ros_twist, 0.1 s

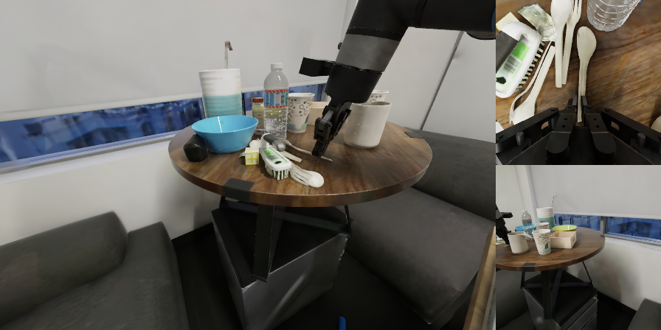R 467 154 28, 23 7 -97, 20 -98 -2, 5. Camera 276 481 178, 73 -50 -47, -59 -81 -5

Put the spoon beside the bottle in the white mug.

twist: {linear: {x: 0.000, y: 0.000, z: 0.000}, angular: {x: 0.00, y: 0.00, z: 0.00}}
gripper: {position: 0.021}
